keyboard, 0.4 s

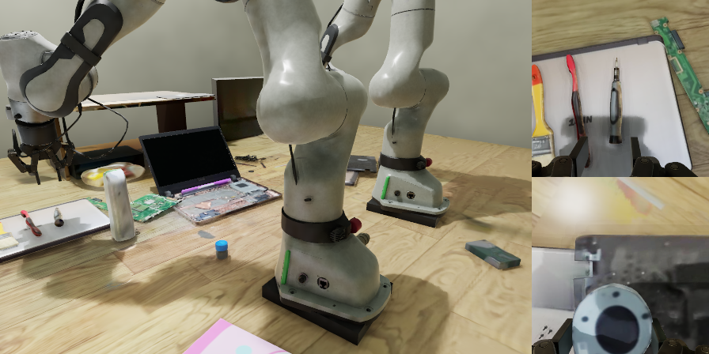R 213 351 1390, 0 100 0, 27 0 96, 70. L -562 280 826, -16 95 26, 83 0 55, 42. Camera 437, 0 32 95, 100 0 0

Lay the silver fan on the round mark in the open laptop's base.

R> x40 L> x1
